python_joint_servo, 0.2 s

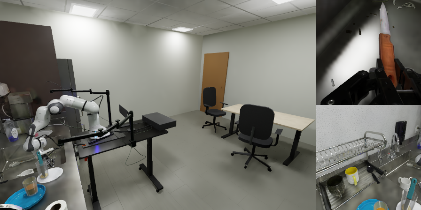R joints -2 65 -5 -100 50 120 11, 439 76 16, -37 64 -67, 87 50 0, 22. Camera 267 1637 984, -54 -80 -26, -83 56 0
arm.servo_j([-0.028, 1.140, -0.086, -1.752, 0.873, 2.091, 0.184])
arm.gripper.move(0.022)

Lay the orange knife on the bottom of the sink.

arm.servo_j([-0.036, 1.192, -0.079, -1.699, 0.871, 2.090, 0.185])
arm.gripper.move(0.000)
